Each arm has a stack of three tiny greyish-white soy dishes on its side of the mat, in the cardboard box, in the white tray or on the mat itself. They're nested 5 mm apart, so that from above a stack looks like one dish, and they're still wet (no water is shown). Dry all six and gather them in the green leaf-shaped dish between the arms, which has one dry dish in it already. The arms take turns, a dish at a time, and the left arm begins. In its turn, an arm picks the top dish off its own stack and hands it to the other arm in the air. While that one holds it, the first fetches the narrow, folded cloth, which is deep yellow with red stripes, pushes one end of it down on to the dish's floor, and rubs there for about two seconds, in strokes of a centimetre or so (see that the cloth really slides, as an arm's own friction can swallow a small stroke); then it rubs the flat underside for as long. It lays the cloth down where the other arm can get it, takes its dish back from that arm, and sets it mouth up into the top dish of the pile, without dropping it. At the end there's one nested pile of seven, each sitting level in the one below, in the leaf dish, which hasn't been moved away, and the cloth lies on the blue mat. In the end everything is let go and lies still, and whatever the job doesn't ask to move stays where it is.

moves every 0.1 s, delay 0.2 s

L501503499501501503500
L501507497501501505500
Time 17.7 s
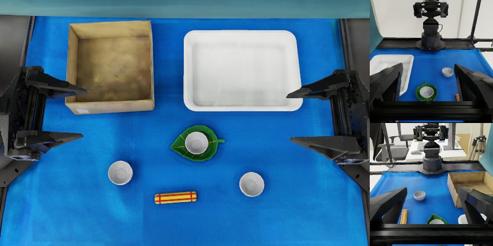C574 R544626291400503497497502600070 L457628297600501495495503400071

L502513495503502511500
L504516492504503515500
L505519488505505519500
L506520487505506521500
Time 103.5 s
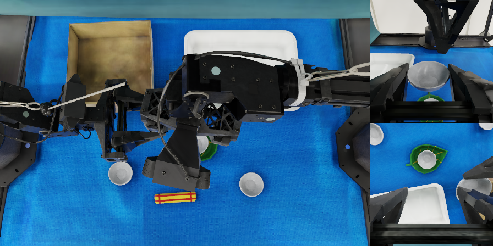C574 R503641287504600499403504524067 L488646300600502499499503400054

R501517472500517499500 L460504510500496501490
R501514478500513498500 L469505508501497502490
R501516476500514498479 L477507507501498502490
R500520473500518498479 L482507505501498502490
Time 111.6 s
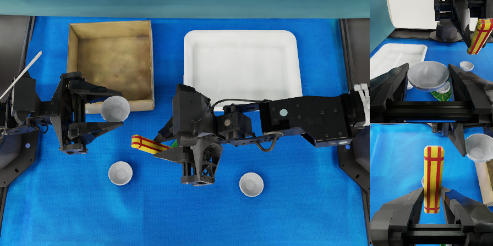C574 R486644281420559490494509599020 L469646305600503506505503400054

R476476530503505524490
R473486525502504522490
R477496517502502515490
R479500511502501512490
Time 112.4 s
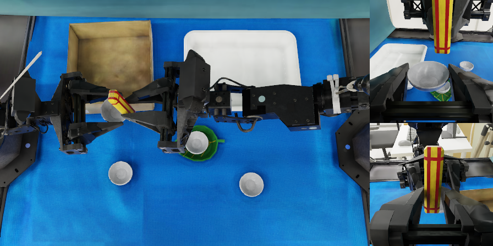C574 R473633297402518500500502600020 L469646305600503506505503400054

R488494506501501507490
R489494505500501507490
R489494505500501506490
R489494506500501506490
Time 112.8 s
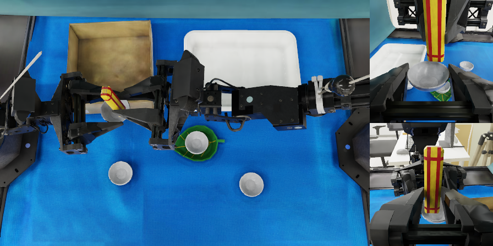C574 R469633299401512501501501600020 L469646305600503506505503400054

R489494506500501506490
R492494505500501505490
R495493503500501504490
R496493503
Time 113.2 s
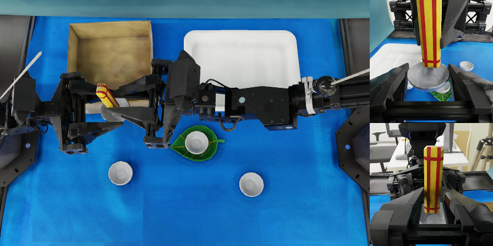C574 R467634300400507502502501600020 L469646305600503506505503400054

R496494502
R497494502
R497495501
R498494502
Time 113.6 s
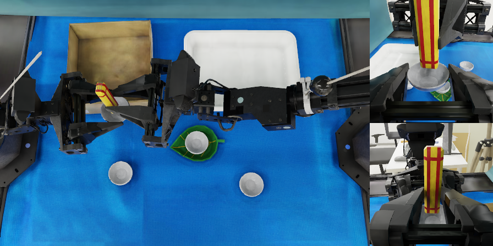C574 R466633301400506502502500600020 L469646305600503506505503400054

R498497501
R499498502
hold
hold
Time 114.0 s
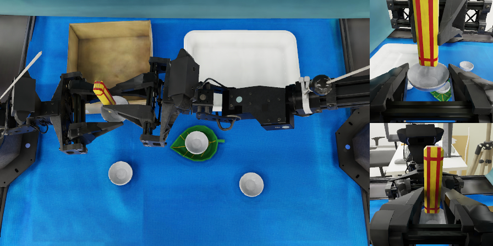C574 R466632301400504502502500600020 L469646305600503506505503400054

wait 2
R500504499
R500509499
R501513499
R502515499
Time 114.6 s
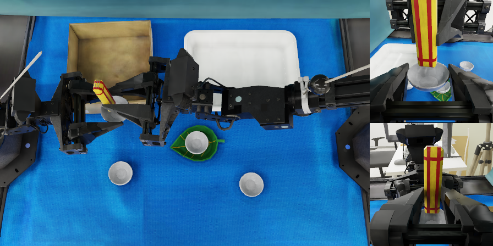C574 R466632301400504503503501600020 L469646305600503506505503400054

R503516499
R503516499
R503516499
R503515499
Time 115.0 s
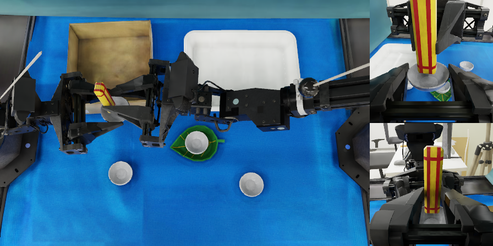C574 R465635301400502503503501600020 L469646305600503506505503400054

R503516499
R503515499
R503513499
R503511499
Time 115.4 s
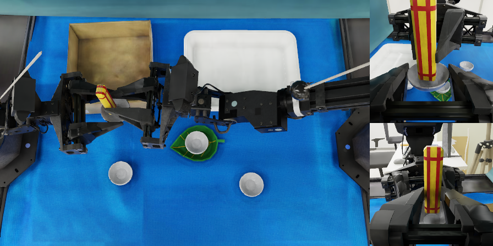C574 R465637301400502503503501600020 L469646305600503506505503400054

R503508499
R504507499
R503505499
R502504499
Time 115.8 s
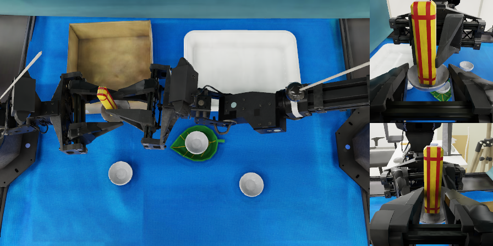C574 R465639301400503503503501600020 L469647305600503506505503400054

R501504499
R501504499
R501503499
R501503499
R500502499
R500502499
R505501499
R509501498
R504500498
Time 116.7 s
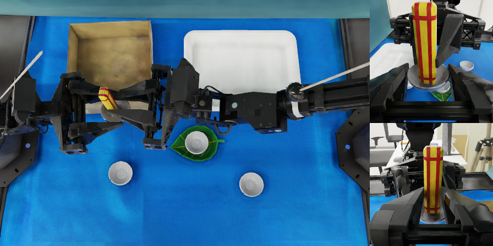C574 R466639301400503503503501600020 L469647305600503506505503400054

R497501500
R492500500
R489502500
R494501500 L500498500
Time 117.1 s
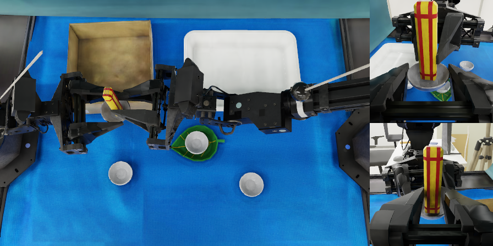C574 R467639301400504503503501600020 L469647305600503506506503400054

R500500499
R504500499
R507500499
R502500499
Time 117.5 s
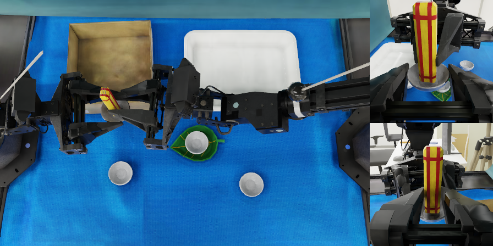C574 R467640301400504503503501600020 L469647305600503506506503400054

R496500500
R492500499
R489501500
R493502499
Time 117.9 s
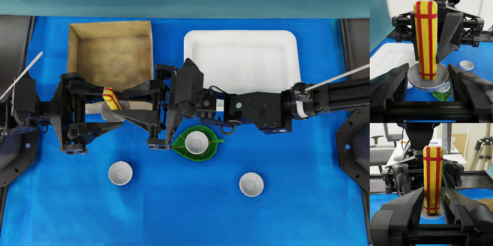C574 R467639301400504503503501600020 L469647305600503506505503400054

R500501499
R504501498
R507500498
R502501499
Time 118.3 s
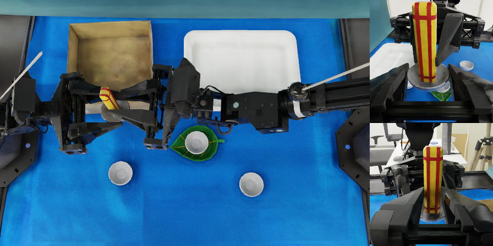C574 R467639301400504503503501600020 L469647305600503505505504400054

R496501500
R491501499
R489502499
R493502499
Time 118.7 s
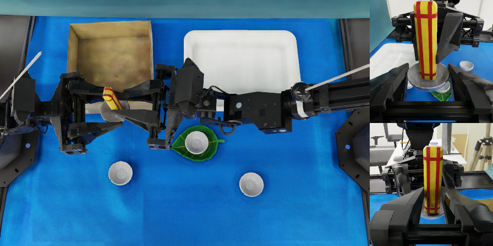C574 R467639301400503503503501600020 L469647305600503505505504400054

R500501499
R504502499
R508501499
R507486499
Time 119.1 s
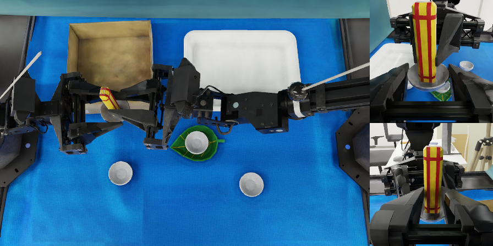C574 R466639301400503503503501600020 L469647305600503505505504400054

R504472499
R505463499 L500501500482500499490
R507455500 L501502500465500498490
R508456501500500504490 L501503500449501497490
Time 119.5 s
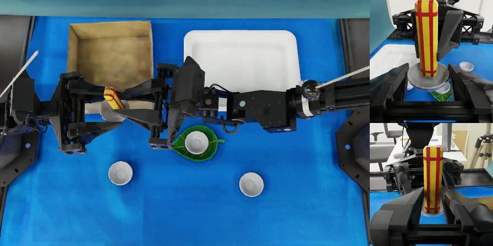C574 R469638301400507503503501600020 L468646305600502505505500400054

R507461501500500505490 L501503501442500497490
R505470501500500504490 L501503501440500497490
R504477502500500504490 L501504501440500497490
R502483502500501503490 L501504501440500497490
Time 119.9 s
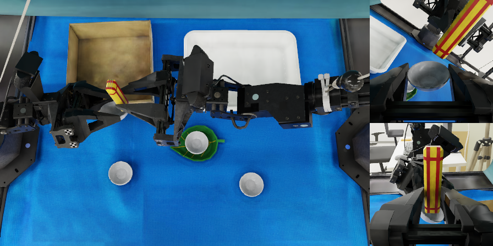C574 R472630301400508502502500600020 L469648304600499504502439421054

R500485502500501504490 L501504501440500497490
R500486502500500503490 L501504501440500497490
R500486501500500504490 L501505501440500497490
R499486501500500504490 L501505501440500497490
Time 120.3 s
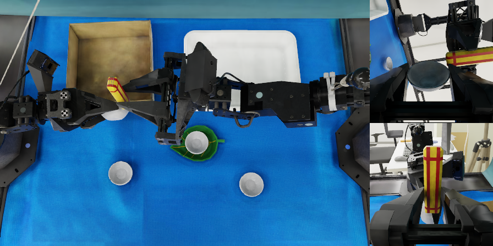C574 R473628301400508503503500600020 L469649301600496506497402480054

R497488502500500503490 L501505500440501497490
R494492502 L501505501439501497490
R491495502 L500506501439500497490
R487501502 L500506501441500497490
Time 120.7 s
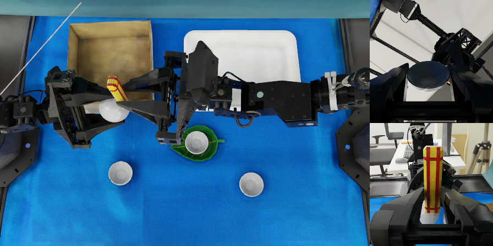C574 R473626301400506502502500600020 L469647298599494509490424564054

R485506501 L501506500443500497490
R486510501 L500507500465500500490
R489509500 L500508499486501502490
R491509500 L500507499497501502490
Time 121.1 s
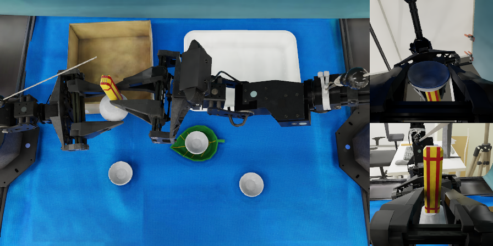C574 R470627301400505502502500600020 L469644298599494512487486598054

R492508500 L500507499
R493507500 L500507500
R495510499 L500507500
R496511499 L499506500
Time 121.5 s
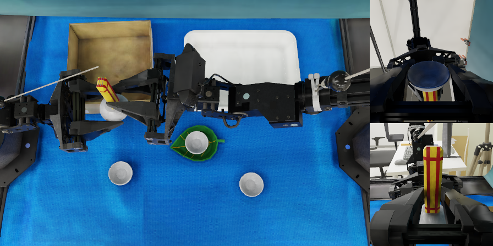C574 R468629301400505502502500600020 L469644297599495512488493599054

R496511499 L499504500
R497509499 L499503500
R497507499 L500502500
R498507499
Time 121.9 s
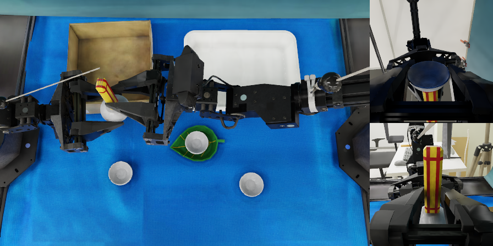C574 R467630301400504502502500600020 L470645297599496512488493599054

R498506499
R498506499
R498505499
R498504499
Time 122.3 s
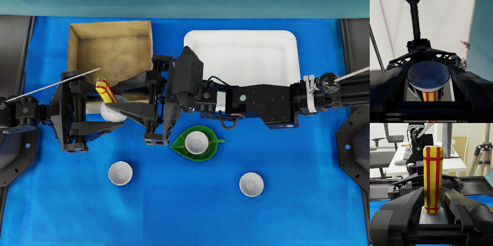C574 R467631301400504502502500600020 L469645297599497512488493599054

R499504499
R499503499 L500497500
R499503499 L500497500
R499503500 L500497500
R500502499 L500498500
R500502499 L500498500
R500502499 L500498500
R500500500 L500497500
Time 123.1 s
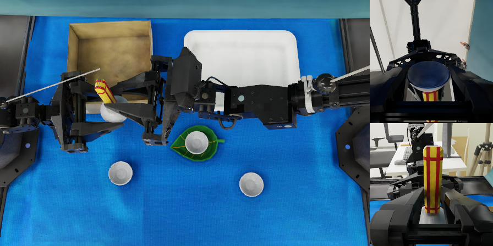C574 R467631301400504502502500600020 L469646297599498512488493599054

R501500499 L500498500
R497500500 L500498500
R494500499 L500498500
R498500500
R504501499
R509501499
R512501499
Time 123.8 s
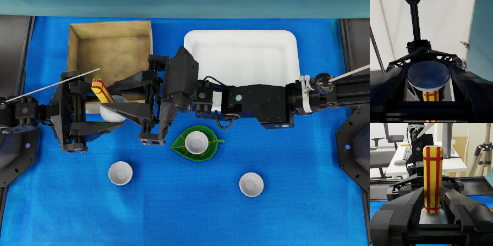C574 R465631301400504502502500600020 L469645297599497512488493599054

R507501500
R500501500
R496501500
R492502500
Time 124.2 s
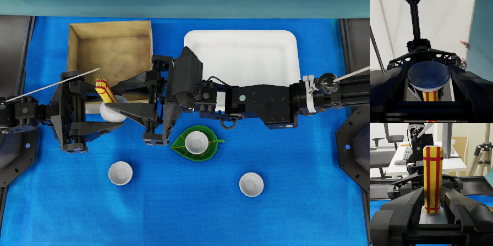C574 R467631301400504502502500600020 L469645297599497512488493599054

R498502500
R504501499
R509501499
R512502500
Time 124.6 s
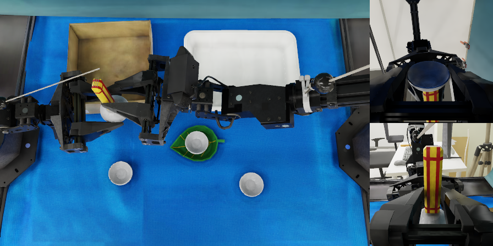C574 R465631301400504502502500600020 L469645297599497512488493599054

R506502499
R500501500
R495502500
R492501500
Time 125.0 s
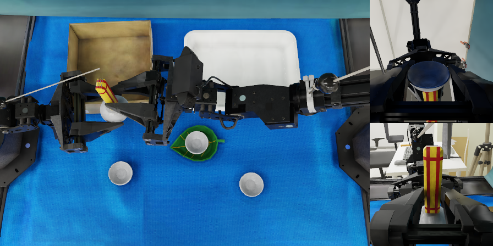C574 R467631301400504502502500600020 L469645297599497512488493599054

R498502500
R504502499
R508502500
R512502499
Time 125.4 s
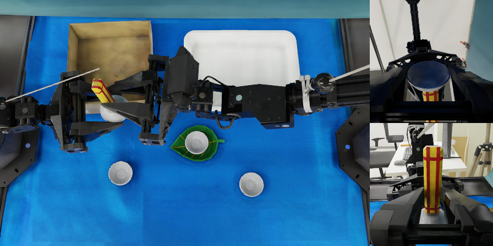C574 R465631301400504502502500600020 L469645297599497512488493599054

R515493497499500495490
R517486496499500489490
R525487487498498484490
R531489477496496483490
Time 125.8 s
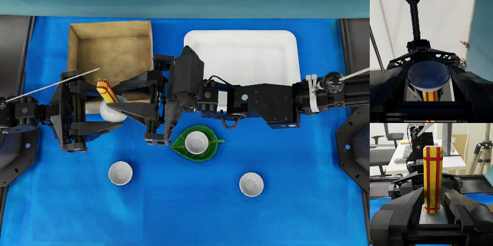C574 R468630301400508503503500600020 L469645297599497512488493599054

R525489478497496489490 L501502500
R522498477498496488490 L501504501517499503490
R522509475497496485490 L500503501534499504490
R517506480498497489490 L501503500527500504490
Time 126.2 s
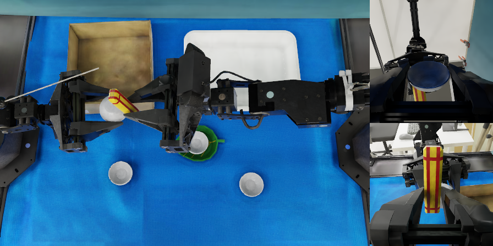C574 R476630296404528499500504600020 L469645297599496512488490599054

R516510479497496489490 L501502499533500504490
R517516479496496487490 L501501500545500504490
R514512484496498489490 L501501500538500504490
R515514479497497488490 L500501500539500504490
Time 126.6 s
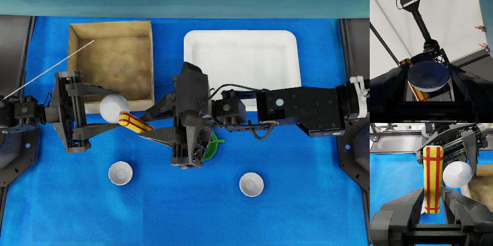C574 R481637289411545495497505600020 L469647298599495511488449585054

R516518477497497486490 L500501500547500505490
R512512481498497489490 L500501500538500504490
R511514480499497488490 L501501500540500504490
R512517479498498486490 L501501500548500504490
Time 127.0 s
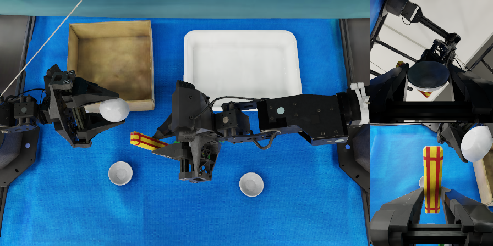C574 R486646282421560490495510599020 L469648299600495508492412547054

R509514482499498489490 L501501499539500504490
R510515480499498489490 L501502500540500504490
R511518478499498486490 L501501499548500505490
R508513482500498489490 L501501499539501504490
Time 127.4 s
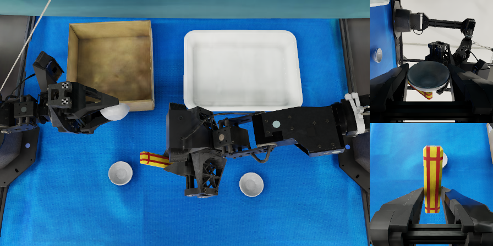C574 R491654276433573487494512599020 L469649301600496507496400497054

R507517482500498488490 L501501498541501504490
R506521483501498486490 L500501499550500505490
R504516487501499489490 L500502499538500504490
R501520489501498489490 L501502499538501504490
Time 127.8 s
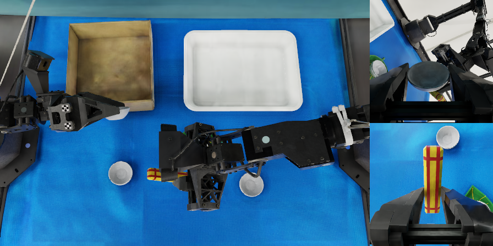C574 R495663270448584486494513599020 L469649303600498505501417445054

R498524490502498487490 L501502499547501505490
R497520494502499490490 L501502499539500504490
R498522492502499489490 L501502499538500504490
R498526491502498487490 L501502499543500504490
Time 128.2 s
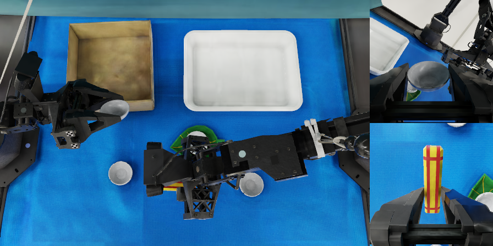C574 R496674267464592488494511599020 L469648305600500505504457410054

R498520493502499489490 L501502499535501504490
R498517493502499490490 L501503499517500502490
R497515493502499492490 L500503499505500501490
R497515493502499492490 L500503499
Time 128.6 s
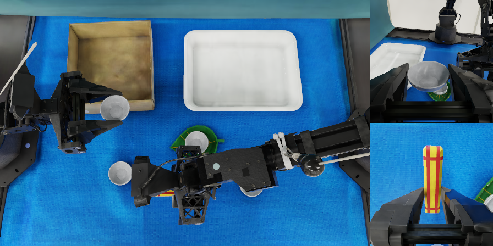C574 R497685266480597490494509599020 L469646305600502505505500400054

R496511493501499494490 L500503499
R496504496500499497490 L500504499
R496500495500500498490 L500503499
R496499496500500498490 L500503499
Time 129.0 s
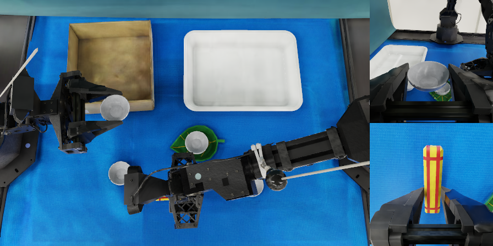C574 R497692264492599493494507600020 L469646305600501506506503400054

R497501496501499498490
R496500495500499499490 L500502499
R496499495500499499490
R496499495500500499490
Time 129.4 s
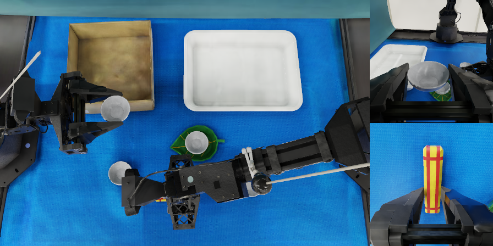C574 R497696264497600494494506600020 L469646305600502506506503400054

R496498496500500499490
R496496496
R496496496
R497495496
